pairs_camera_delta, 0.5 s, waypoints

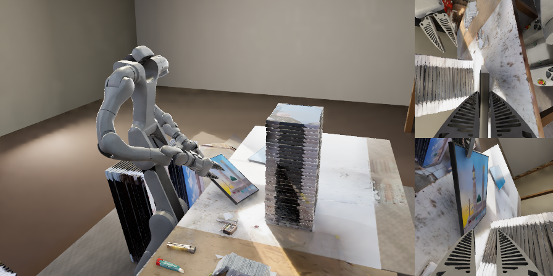R 64 193 2011, 63 33 71, 60 -78 -17, 46. L -22 158 2247, 66 66 -35, -44 73 53, 21. Camera 1095, 0 -94 -34

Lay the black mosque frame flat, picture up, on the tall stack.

R: position x=+7 y=+2 z=+7 rotation rx=-0.1 ry=+0.0 rz=+0.0 grip=+2 | L: position x=+24 y=-41 z=-6 rotation rx=-8.7 ry=-5.5 rz=+6.0 grip=-5
